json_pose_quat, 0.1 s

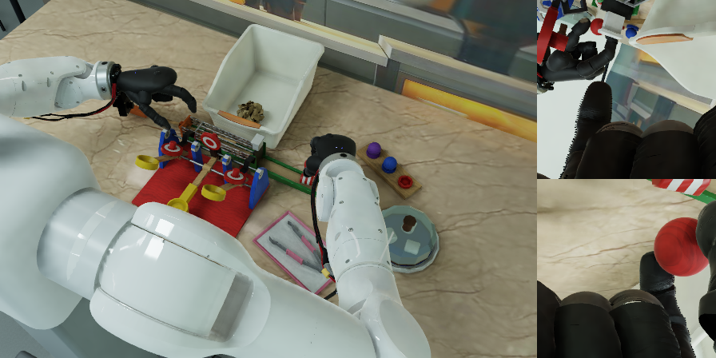R 504 -182 66, 4 56 -83, -100 5 -2, 27, tips -27 -124 195, -20 -163 189, -18 -125 116, -7 -127 104, 11 -118 94. L 446 106 137, -34 -81 -48, 82 -50 26, 51, tips -24 122 213, -18 178 196, -20 130 109, -8 128 98, 9 125 91. Camera -151 -400 964, 52 26 -81, 44 -90 0
{"right": {"position": [0.504, -0.182, 0.066], "rotation": [0.219, -0.661, 0.690, 0.196], "gripper": 0.027, "thumb": [-0.027, -0.124, 0.195], "index": [-0.020, -0.163, 0.189], "middle": [-0.018, -0.125, 0.116], "ring": [-0.007, -0.127, 0.104], "little": [0.011, -0.118, 0.094]}, "left": {"position": [0.446, 0.106, 0.137], "rotation": [0.343, 0.781, 0.361, -0.376], "gripper": 0.051, "thumb": [-0.024, 0.122, 0.213], "index": [-0.018, 0.178, 0.196], "middle": [-0.020, 0.130, 0.109], "ring": [-0.008, 0.128, 0.098], "little": [0.009, 0.125, 0.091]}}

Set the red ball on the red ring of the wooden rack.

{"right": {"position": [0.512, -0.202, 0.071], "rotation": [0.215, -0.660, 0.696, 0.183], "gripper": 0.017, "index": [-0.020, -0.164, 0.189]}, "left": {"gripper": 0.053, "thumb": [-0.023, 0.122, 0.213], "index": [-0.017, 0.177, 0.196]}}
